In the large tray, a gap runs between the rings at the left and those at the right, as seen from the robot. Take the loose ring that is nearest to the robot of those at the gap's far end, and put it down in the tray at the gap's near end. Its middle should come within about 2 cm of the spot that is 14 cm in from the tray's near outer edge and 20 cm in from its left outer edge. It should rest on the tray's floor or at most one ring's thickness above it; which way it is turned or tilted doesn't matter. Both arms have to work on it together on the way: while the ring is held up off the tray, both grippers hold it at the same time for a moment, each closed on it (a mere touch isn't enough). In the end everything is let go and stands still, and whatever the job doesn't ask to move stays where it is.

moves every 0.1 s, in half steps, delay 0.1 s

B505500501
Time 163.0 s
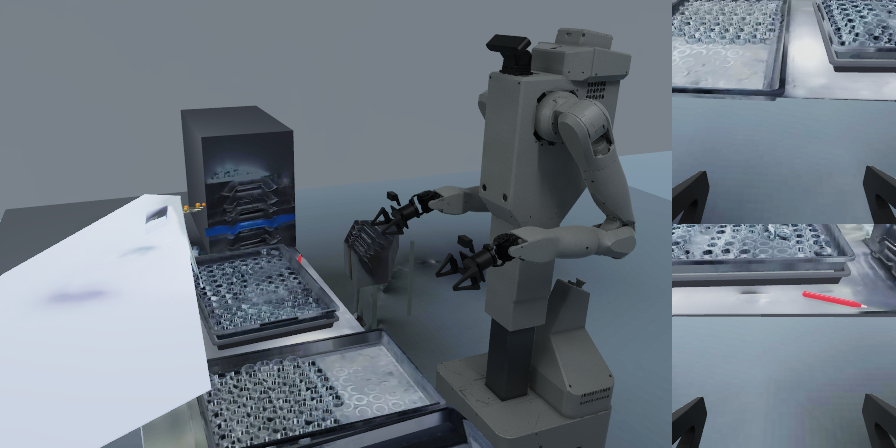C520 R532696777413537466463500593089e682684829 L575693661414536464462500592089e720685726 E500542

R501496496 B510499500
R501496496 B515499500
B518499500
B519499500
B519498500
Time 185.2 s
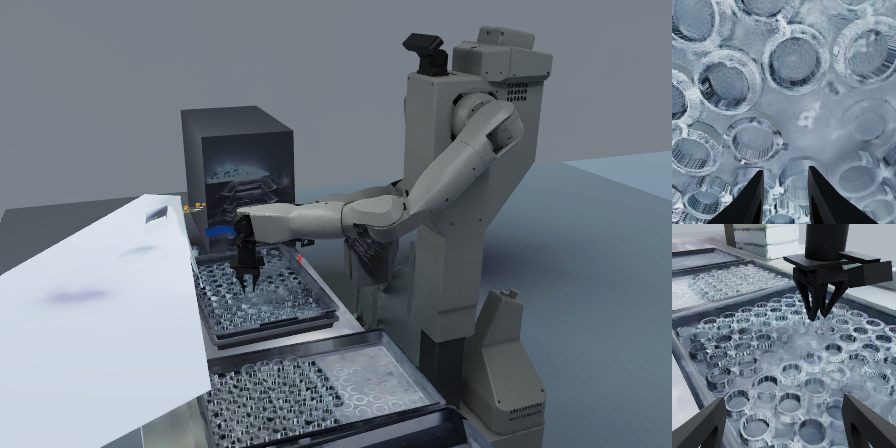C520 R459692729475514404403500526066e569682832 L430710677502600500598499519025e532644646 E500542

L497496501
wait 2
L497500503499504502500
L494506504499508502500
L493512506500510500500
L494518509498510499500
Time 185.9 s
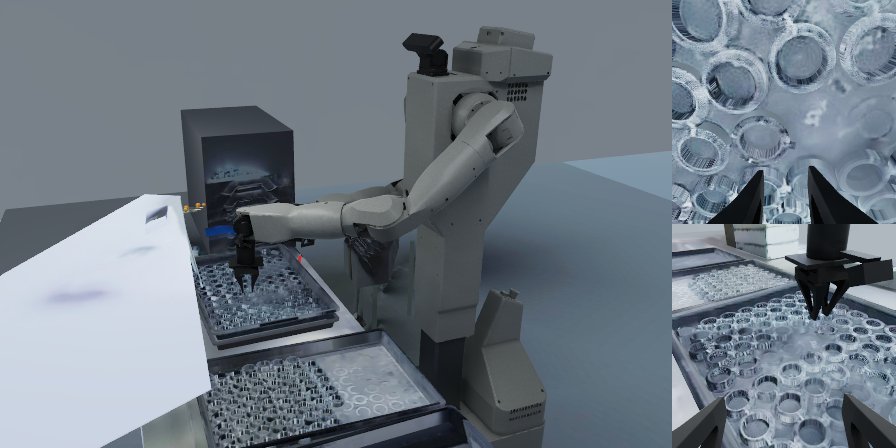C520 R459692729475514404403500526066e569682832 L429711677500600500599500517025e532643646 E500542

L496520511500508500500
L496520511
L500514506
L502512505
L503514503
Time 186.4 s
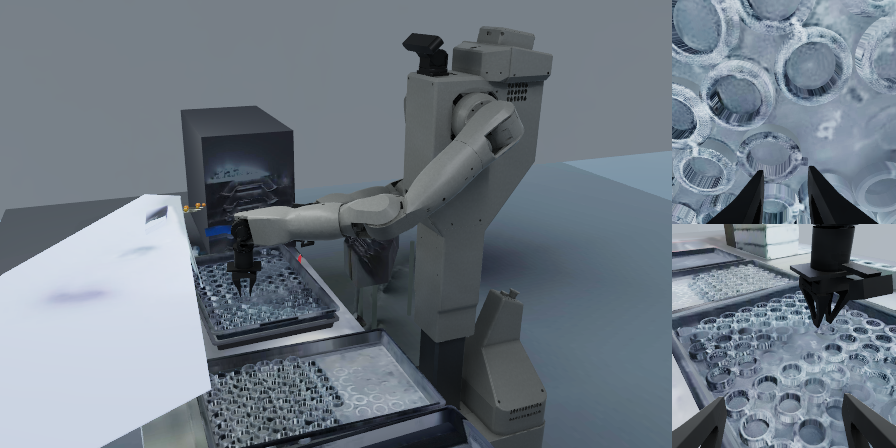C520 R459692729475514404403500526066e569682832 L427714677500600499599500513025e531644649 E500542

L502512505
L502510505
L500508506
L502508507
L502508507
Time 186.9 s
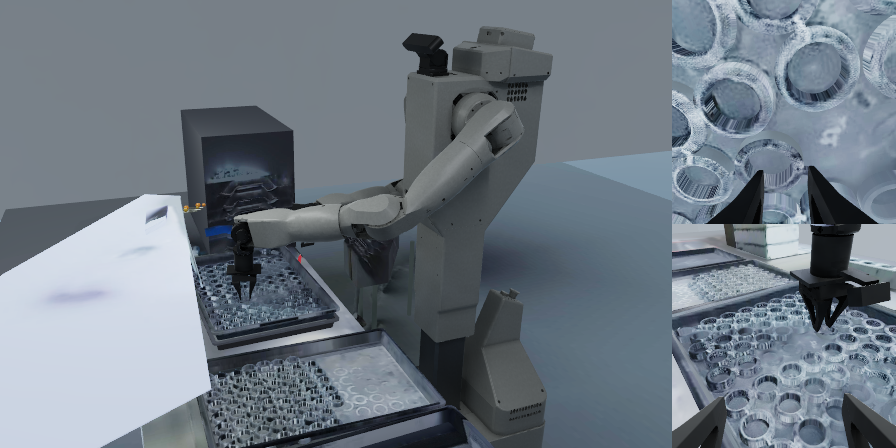C520 R459692729475514404403500526066e569682832 L427717677500600499599501513025e531644650 E500542

L502508505
L502506505
L502504505
L502504505
L502504505
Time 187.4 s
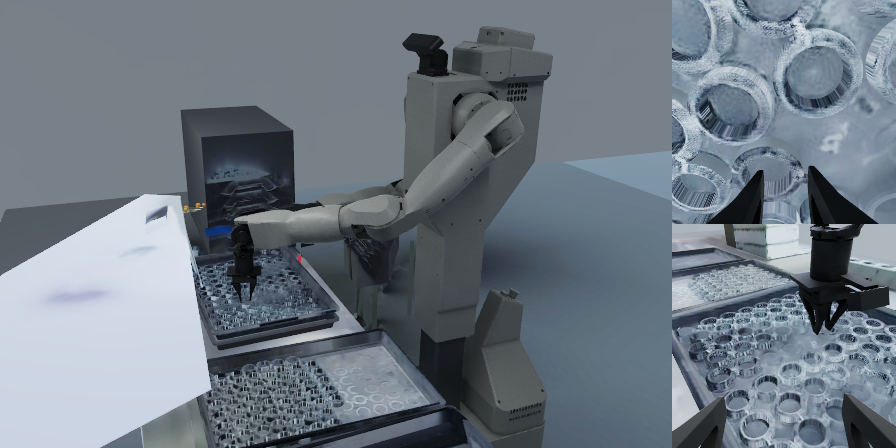C520 R459692729475514404403500526066e569682832 L427718677500600499599500513025e531645651 E500542

L502502505
L502502505
hold
hold
hold
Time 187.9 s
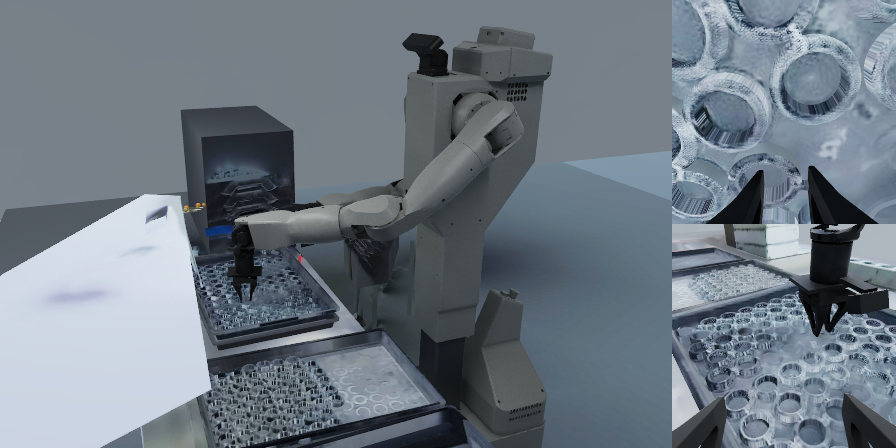C520 R459692729475514404403500526066e569682832 L427718678500600499599500512025e531645651 E500542

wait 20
L503500499
hold
L503502499
L502500501500500500495
L500498500500500500495
L501498498500500500492
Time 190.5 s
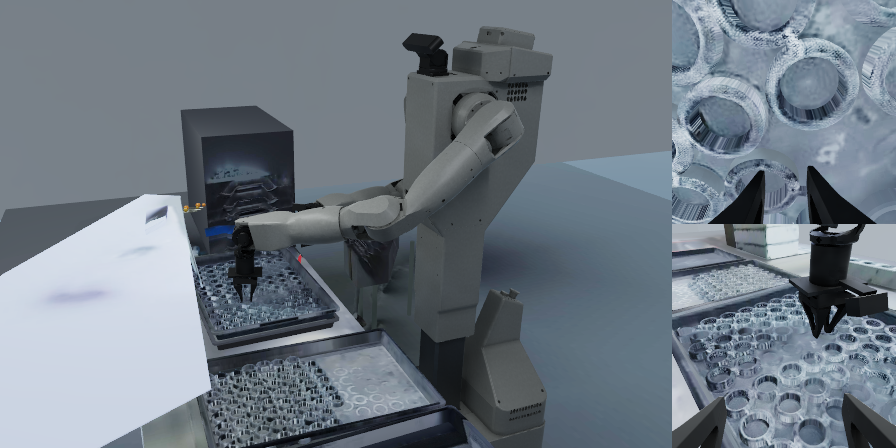C520 R459692729475514404403500526066e569682832 L428719678500600499599500512022e531645651 E500542

L501498498500500500492
L501496498500500500492
L500498500500500500494
L500498500500500500495
L500498500500500500495
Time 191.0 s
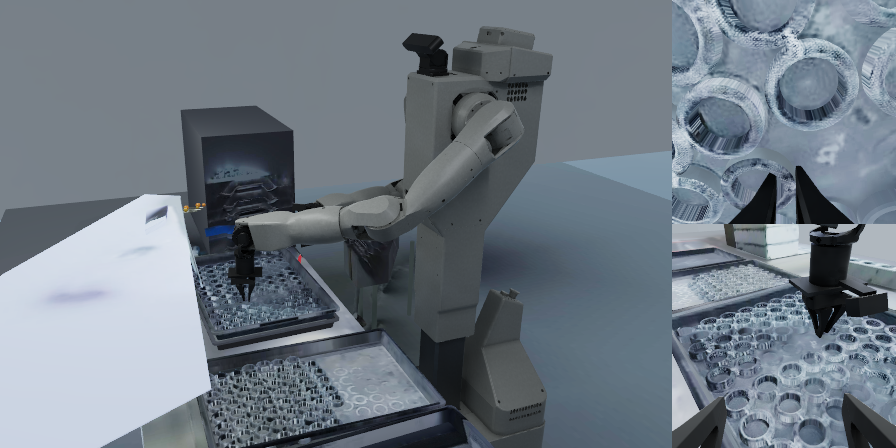C520 R459692729475514404403500526066e569682832 L428719678500600499599500512011e531645651 E500542

L501496498500500500495
L501496498500500500495
L501498498498500499506
hold
hold
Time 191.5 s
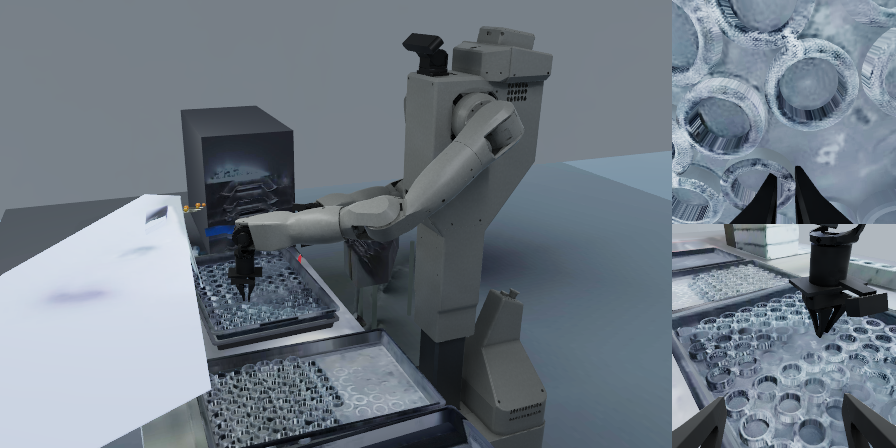C520 R459692729475514404403500526066e569683831 L428719678500600499599500512010e531645651 E500542

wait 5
R495498496500496500500 L500486500
R490498492 L500476500
R477496487500490500500 L502464501503516503500
R473496481498486499500 L503456499504532506500
R459494473497482501500 L504448489502536505500
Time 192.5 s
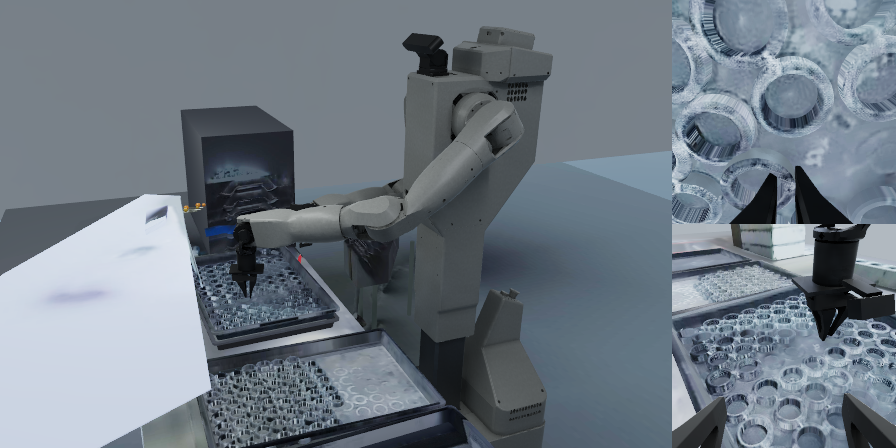C520 R457692727479514403402501521066e564683830 L429716681500600500600500503010e532645649 E500542

R450492468497480501500 L504448489502534507500
R446490463497480501500 L509450495503536508500
R447488460497480503500 L513454499504536506500
R452490459497478503500 L519458497502536505500
R452490459497478501500 L522458498504536506500
